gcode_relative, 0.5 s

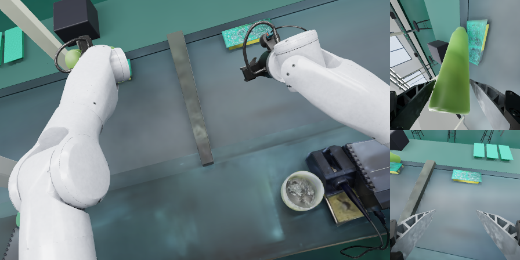R 564 -208 182, 58 7 -81, 14 -99 1, 82. L 737 282 205, 69 46 -56, -67 12 -74, 68. Camera 141 -47 857, 39 8 -92, -21 -96 -17

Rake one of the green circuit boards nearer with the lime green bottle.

T2 G91 G1 X0.7 Y3.8 Z4.6 A0.6 B-0.6 C0.5 S27.9
